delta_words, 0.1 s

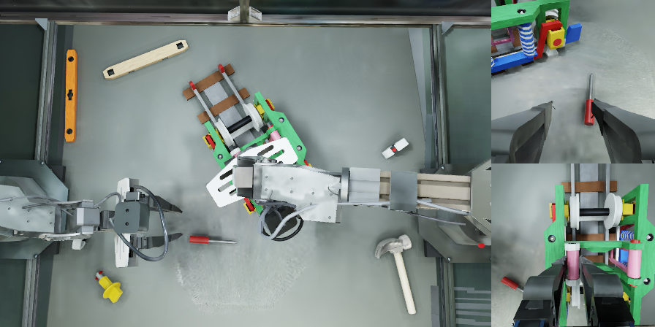R 0 715 94, -13 97 22, 86 0 51, 14. L -126 749 -20, 81 59 -4, 5 -13 -99, 34. Camera 845, 1 99 13, 100 -1 0

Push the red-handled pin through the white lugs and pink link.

R close 14 L down 14 near 8 tipaway 2 cw 1 close 1
